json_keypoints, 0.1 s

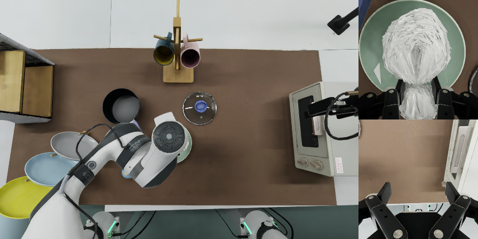R 519 -413 322, -13 -2 -99, -2 -100 2, 88. L 444 18 88, -5 0 -100, 91 -41 -5, 41. Camera 458 -4 749, 12 0 -99, -1 -100 0
{"right": {"points": [534.8, -410.7, 440.9, 519.9, -359.0, 321.0, 517.8, -466.5, 323.1]}, "left": {"points": [450.3, 18.5, 207.5, 471.8, 5.5, 86.2, 416.2, 30.3, 89.1]}}

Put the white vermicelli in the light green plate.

{"left": {"points": [448.8, 13.4, 206.4, 476.0, 1.3, 86.3, 420.9, 26.4, 86.5]}}
